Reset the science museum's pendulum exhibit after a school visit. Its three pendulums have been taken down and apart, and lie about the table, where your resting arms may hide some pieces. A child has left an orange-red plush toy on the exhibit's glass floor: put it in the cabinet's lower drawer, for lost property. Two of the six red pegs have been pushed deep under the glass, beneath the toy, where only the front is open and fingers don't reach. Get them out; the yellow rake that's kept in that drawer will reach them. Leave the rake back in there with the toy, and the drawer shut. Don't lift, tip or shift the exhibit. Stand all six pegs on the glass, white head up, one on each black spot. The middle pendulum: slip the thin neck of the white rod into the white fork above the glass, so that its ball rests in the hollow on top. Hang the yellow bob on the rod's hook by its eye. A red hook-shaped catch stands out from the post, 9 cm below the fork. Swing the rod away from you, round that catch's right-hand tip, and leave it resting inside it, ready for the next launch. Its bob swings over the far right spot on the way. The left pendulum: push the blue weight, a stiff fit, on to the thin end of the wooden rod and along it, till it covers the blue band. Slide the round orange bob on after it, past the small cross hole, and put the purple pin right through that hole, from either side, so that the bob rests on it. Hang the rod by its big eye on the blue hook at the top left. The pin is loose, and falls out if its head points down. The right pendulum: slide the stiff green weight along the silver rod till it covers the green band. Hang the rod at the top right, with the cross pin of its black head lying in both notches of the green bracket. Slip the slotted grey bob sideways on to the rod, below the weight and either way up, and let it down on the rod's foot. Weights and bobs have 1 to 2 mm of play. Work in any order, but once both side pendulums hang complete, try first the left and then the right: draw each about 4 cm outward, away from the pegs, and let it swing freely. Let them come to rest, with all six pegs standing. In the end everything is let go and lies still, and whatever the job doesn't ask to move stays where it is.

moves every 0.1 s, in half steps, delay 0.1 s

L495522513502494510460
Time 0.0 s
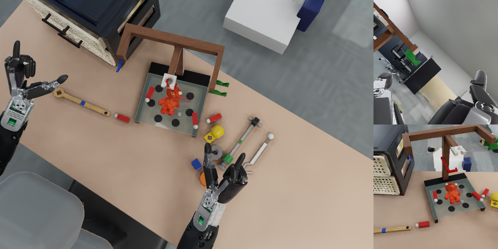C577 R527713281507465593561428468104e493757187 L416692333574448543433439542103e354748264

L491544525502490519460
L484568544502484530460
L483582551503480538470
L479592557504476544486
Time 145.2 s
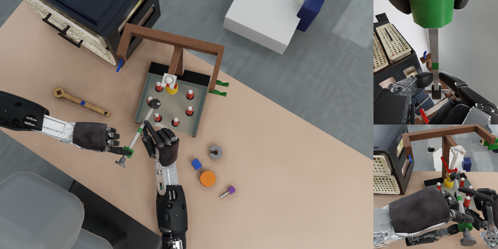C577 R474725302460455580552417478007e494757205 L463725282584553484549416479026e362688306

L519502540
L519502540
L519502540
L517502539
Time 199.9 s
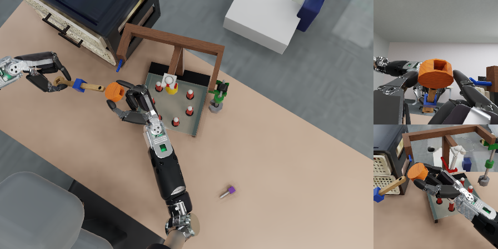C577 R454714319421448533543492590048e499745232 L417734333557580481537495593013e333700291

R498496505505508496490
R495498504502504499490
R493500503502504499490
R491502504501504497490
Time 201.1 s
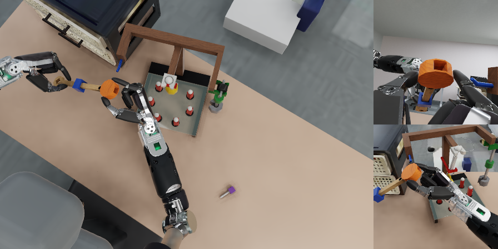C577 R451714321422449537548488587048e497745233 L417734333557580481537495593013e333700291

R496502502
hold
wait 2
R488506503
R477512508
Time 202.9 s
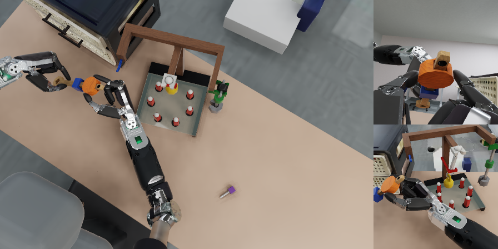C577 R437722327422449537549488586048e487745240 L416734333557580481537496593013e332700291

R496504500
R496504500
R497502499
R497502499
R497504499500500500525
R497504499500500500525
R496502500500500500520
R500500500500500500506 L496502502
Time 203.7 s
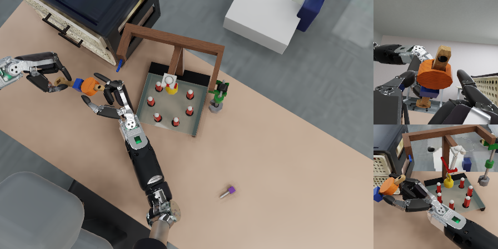C577 R436723326422449537549488586061e486745240 L417734332557580481538495593013e333700291

L496500502
hold
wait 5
R513510494 L503498501503502503493
R526518489 L507498501504506505493
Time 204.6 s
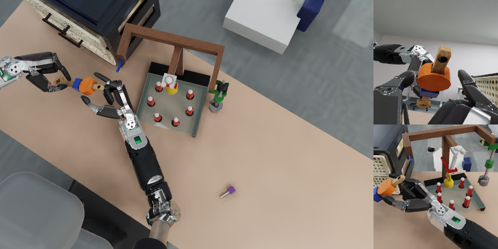C577 R436723326422449536549488586062e487745239 L417734333557580481537495593013e333700291

R548524475499500487500 L512494502503508507493
R564526462501498476500 L512494503504508509493
R568522456502498460500 L512494502503508507493
R562512452502496449500 L509498501502506506493
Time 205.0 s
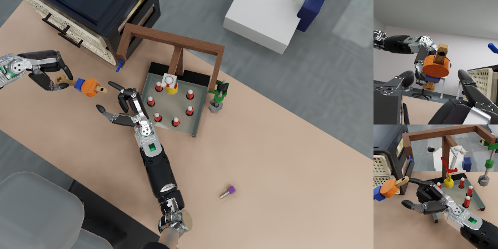C577 R447728320416459536546481587062e497746233 L419733333551584481543495590013e335699293

R561506450502496445500 L507500501
R560508452501496445500 L505498502501504502493
R560508452501496445500
R560508452503496446500
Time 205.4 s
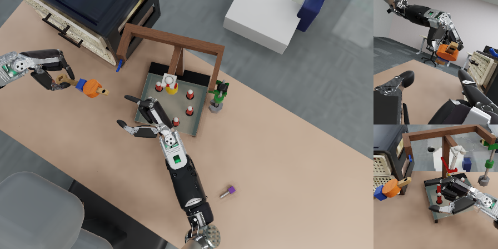C577 R460730310406495533532465588062e515739223 L420732333549585480545495589013e336698294

R561510450503496446500e558454451
R562514452501498445500e552452449
R565514453501498447500
R566516450502496445500
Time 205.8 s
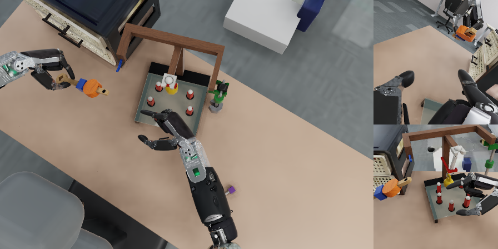C577 R473732300410532531514454588062e527728213 L420732333548585480546495589013e336698294

R568522449501496445500
R568524449501496447500
R567526448501496445500
R567528448501496445500
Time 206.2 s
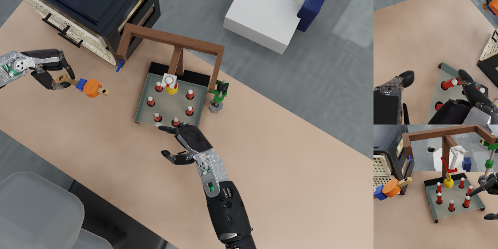C577 R487737290429565529492452587062e535715203 L420732333548585480546495589013e336698294

R568530449501496445500
R568532449501496445500
R568534449501494447500
R566534450499494448500e502458458
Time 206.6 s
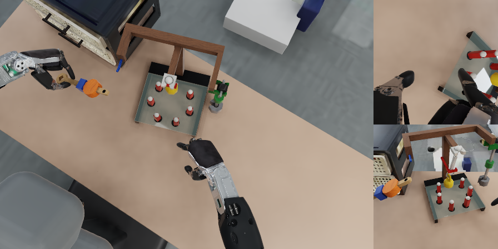C577 R502744279460587528470459586062e538703193 L420732333548585480546495589013e336698294

R566536450499496448500
R566536450501496447500
R568538449501496447500
R568538449501496447500
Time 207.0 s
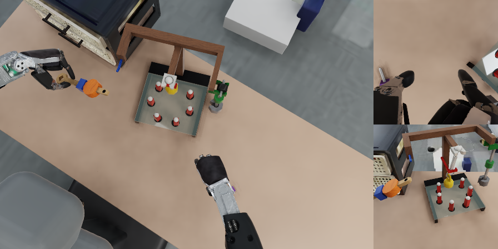C577 R516751269497596528453473584062e538694186 L420732333548585480546495589013e336698294

R566538450500496450500
R562536452499496452500
R548528460499498463500
R535522470500498474500
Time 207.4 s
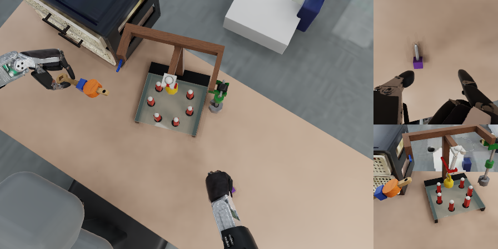C577 R530759259530591530444492582062e537687182 L420732333548585480546495589013e336698294

R524516481499498483500
R520512485499500487500
R511506491501500491500
R503502497
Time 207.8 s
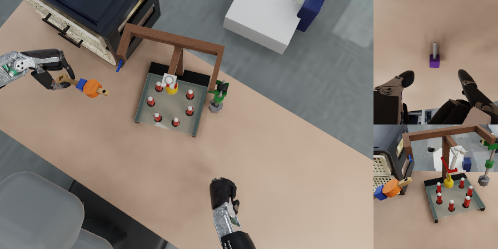C577 R535762255541586530443499582062e536686181 L420732333548585480546495589013e336698294

hold
hold
hold
R506514504500500500468
R512530508500500500468
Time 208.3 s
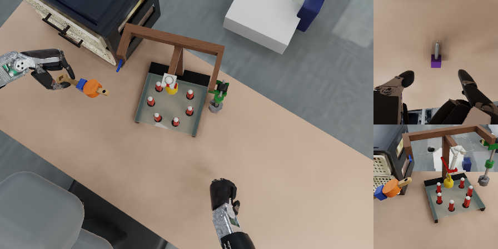C577 R535762255542586530443500582056e536687181 L420732333548585480546495589013e336698294

R513538510501500502487
R513540510
R509530507
R506520504
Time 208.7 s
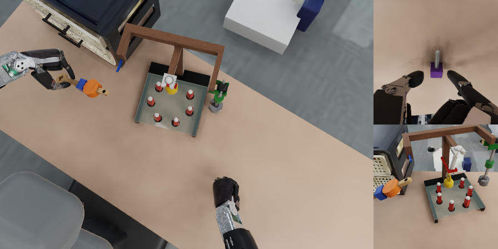C577 R538770257541586530443499582033e537692183 L420732333548585480546495589013e336698294

R503508503
hold
hold
hold
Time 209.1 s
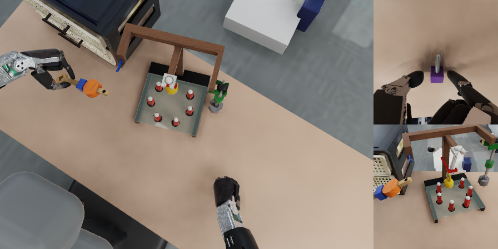C577 R539771257541586530443499582033e537694183 L420732333548585480546495589013e336698294

R498500501500500500467
R498500501500500500467
R500500500500500500488
R500500500500500500488
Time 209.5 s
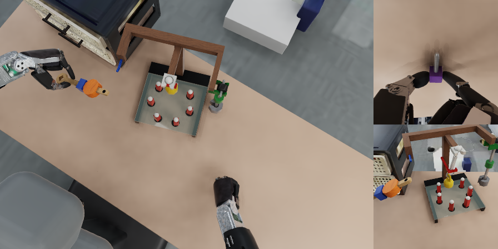C577 R538771257541586530443499582017e537694183 L420732333548585480546495589013e336698294

R500500500500500500488
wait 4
R500482500
R500466500
R479446518507492497490
R457436531515482494490
R433436546525472492490
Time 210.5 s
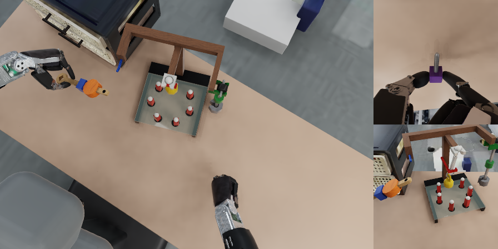C577 R535763259541584535439497579017e537690183 L420732333548585480546495589013e336698294

R419442554529468492490
R412442559532464493490
R412442559533462490490
R412442559535462490490
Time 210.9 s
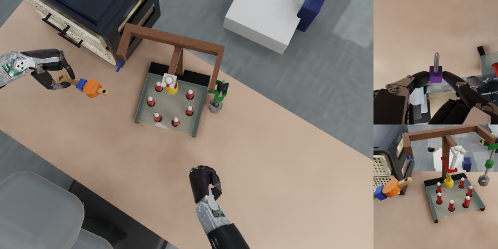C577 R519751271535571561421487560017e537691184 L420732333548585480546495589013e336698294

R412442559535460491490
R412444559535460491490
R413444557535460490490
R411444557535458490490
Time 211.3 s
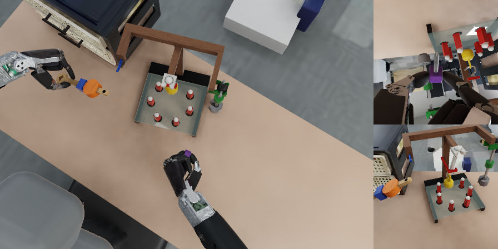C577 R501739283518550585406482531017e538698191 L420732333548585480546495589013e336698294

R413444557535458490490e495552554
R416444558535458491490e491552560
R417444560535460491490
R417442560537460489490
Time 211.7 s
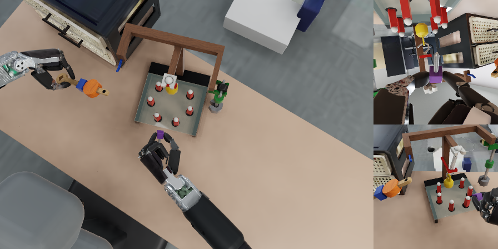C577 R482727295492525596401487495017e537708203 L420732333548585480546495589013e336698294

R414442559537460489490
R417444560535462490490
R415444560533462490490
R415444560531462491490
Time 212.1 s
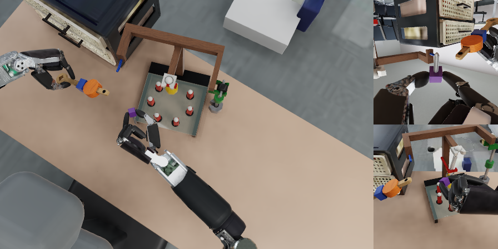C577 R464715308464502593407500464017e532712221 L420732333548585480546495589013e336698294

R416444558531464491490
R421446555529468492490
R427450553527472493490
R456482534517482495490
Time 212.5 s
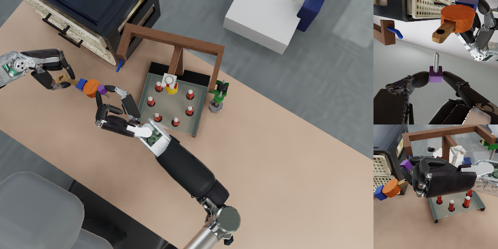C577 R447704319441485579419516443017e523711238 L420732333548585480546495589013e336698294

R485512515509490496490
R502522506
R505520502e498516496
R504512498
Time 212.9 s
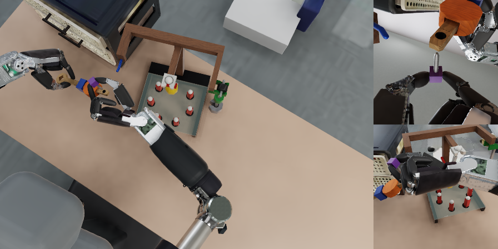C577 R443705323435482574424522439017e518711243 L420732333548585480546495589013e336698294

hold
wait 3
R499502503
R494504502502502499490
R494504502
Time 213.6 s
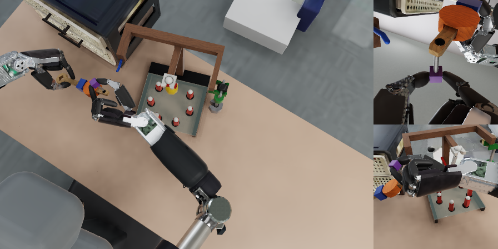C577 R443706323436482574424523439017e518713243 L420732333548585480546495589013e336698294

R497504499
R502508499
R504510498
R504508498
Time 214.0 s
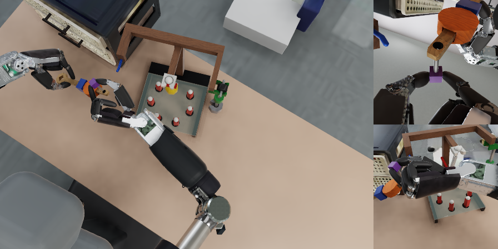C577 R443707323436481574423523440017e518713243 L420732333548585480546495589013e336698294

R504508498
R504508498
R502506499
hold
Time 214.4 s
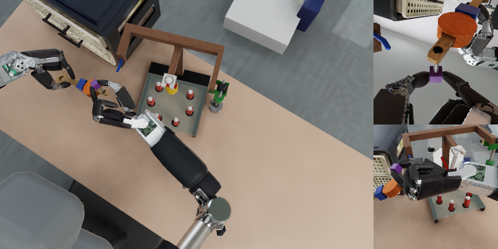C577 R443708323436481574423523440017e518714242 L420732333548585480546495589013e336698294

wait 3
R504510498
R508518499
R510522498
R510520498
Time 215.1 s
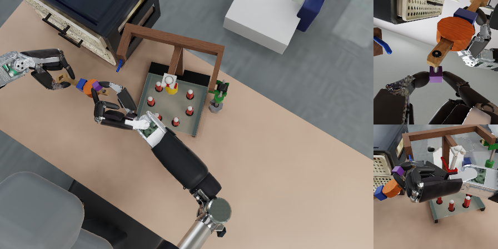C577 R444711322436481574424523440017e519714241 L420732333548585480546495589013e336698294

R508518499
R506512499
R504506500
hold
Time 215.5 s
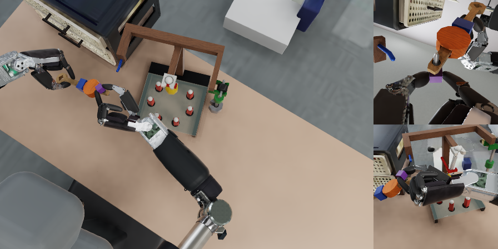C577 R445714322436481574424523440017e519716240 L420732333548585480546495589013e336698294

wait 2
R501500502500502500525
R501500502500502500525
R500500500500500500517
R500500500500500500506
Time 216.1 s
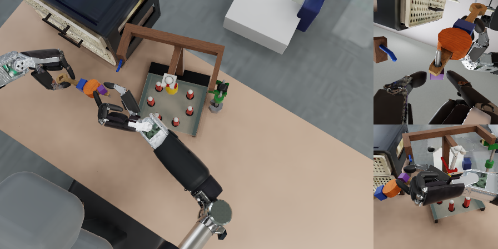C577 R446714322436481575423523440029e519716240 L420732333548585480546495589013e336698294

hold
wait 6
R510504487
R521506473
R541500459495502513500
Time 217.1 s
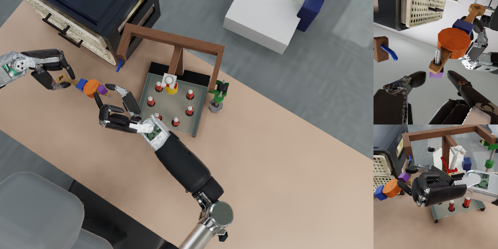C577 R447714320436481575423523440030e521716238 L420732333548585480546495589013e336698294

R553494451489504524500
R556486459486506534500 L504500498510504502493
R551476467484506539500 L510498498517510504493
R548476471481506543500 L517494493526518504493
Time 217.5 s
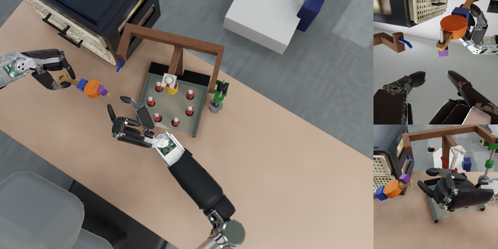C577 R458712311443476579419502442030e527718227 L420732333547587483548492587013e337698294

R548476471483508542500 L521494493533522506493
R550478470482506540500 L521494493535524507493
R554478468481504543500 L521494493537524506493
R556482469481504543500 L522494491537524506493
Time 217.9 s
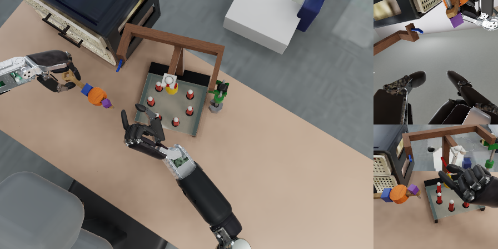C577 R468707305455471585421469448030e531720216 L424731332542591497561474574013e338696296

R558488469482502540500 L520492491535526507493
R562492467482500540500 L521492493535526507493
R565494468481498543500 L521494493537524506493
R567500469481496541500 L522494491537524506493
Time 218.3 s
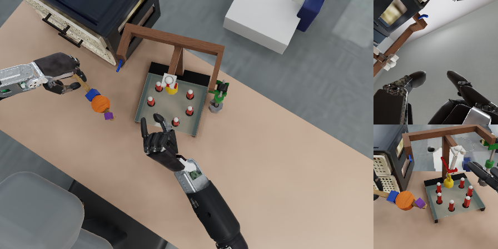C577 R481705299465471589435438455030e533721204 L429730332538591515575460553013e340694297

R569504468482494540500e494516440 L524494490535526507493
R569508468483496542500e486526441 L524494490535526507493
R571512467485498546500 L524496490535524507493
R569516468488498544500 L526496489535524507493
